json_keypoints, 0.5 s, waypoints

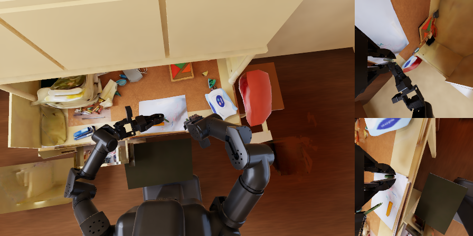R 450 -171 53, 26 14 -96, -33 94 6, 12. L 490 -25 106, 21 -95 -22, -75 -31 59, 10. Camera 279 -84 1187, 18 -2 -98, -13 -99 0
{"right": {"points": [418.7, -188.7, 167.8, 454.9, -186.6, 52.3, 444.4, -156.2, 54.1]}, "left": {"points": [463.8, 89.5, 132.9, 478.5, -29.1, 115.0, 500.7, -20.0, 97.4]}}

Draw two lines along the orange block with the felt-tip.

{"right": {"points": [428.9, -199.6, 163.3, 452.1, -200.3, 45.1, 451.4, -180.3, 46.6]}, "left": {"points": [436.6, 108.3, 129.2, 452.0, -8.4, 103.8, 470.1, -2.9, 97.4]}}
